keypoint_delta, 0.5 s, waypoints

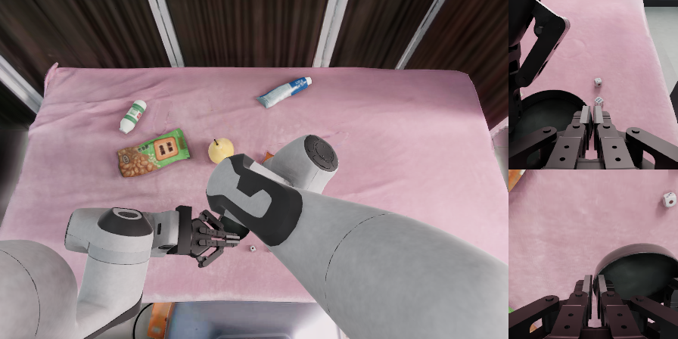R -54 742 208, -47 88 -2, 4 0 -100, 4. L -65 744 128, 83 56 3, 4 0 -100, 4. Camera 851, -1 93 38, 100 1 0

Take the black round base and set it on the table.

R499499498500499496500499505 L500501500500499484499499517
